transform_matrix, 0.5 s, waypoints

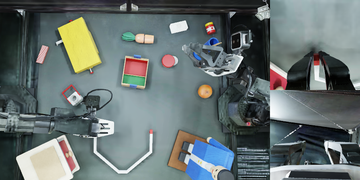R 162 -161 326, 48 86 18, 18 11 -98, 37. L -80 130 27, -10 2 -99, -1 -100 -1, 9. Camera -7 3 835, 11 -4 -99, -1 -100 4
right matrix: 0.859 0.179 0.480 0.162 -0.503 0.109 0.858 -0.161 0.101 -0.978 0.184 0.326; gripper: 0.037
left matrix: 0.995 -0.008 -0.104 -0.080 -0.007 -1.000 0.016 0.130 -0.104 -0.015 -0.995 0.027; gripper: 0.009

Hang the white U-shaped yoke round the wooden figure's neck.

right gripper: 0.036
left matrix: 1.000 -0.008 -0.006 -0.017 -0.010 -0.897 -0.442 0.090 -0.002 0.442 -0.897 0.092; gripper: 0.000
